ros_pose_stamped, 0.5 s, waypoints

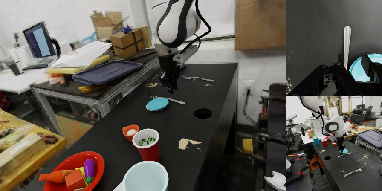R 549 -107 70, -1 0 -100, 14 99 0, 36. Camera 231 542 445, 53 -71 -46, -84 -49 -22
pose: {position: {x: 0.5490, y: -0.1071, z: 0.0697}, orientation: {x: -0.070, y: -0.998, z: 0.000, w: 0.003}}
gripper: {position: 0.0365}

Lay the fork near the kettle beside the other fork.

pose: {position: {x: 0.5531, y: -0.1112, z: 0.0168}, orientation: {x: -0.069, y: -0.998, z: -0.001, w: 0.004}}
gripper: {position: 0.0364}
